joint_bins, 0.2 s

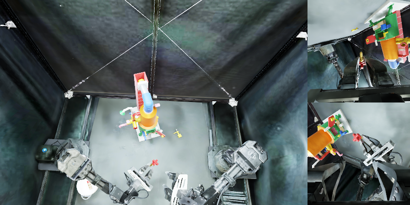R joints 40 3 -8 -40 94 -138, -136 -84 302, 51 40 -76, -86 18 -48, 52. L joints -32 28 10 79 78 71, -55 -19 149, 80 -54 -27, 60 74 30, 12. Camera -207 7 1226, 44 -2 -90, 4 -100 4

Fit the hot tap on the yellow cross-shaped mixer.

128 128 127 127 128 128 211 128 128 132 152 131 136 0
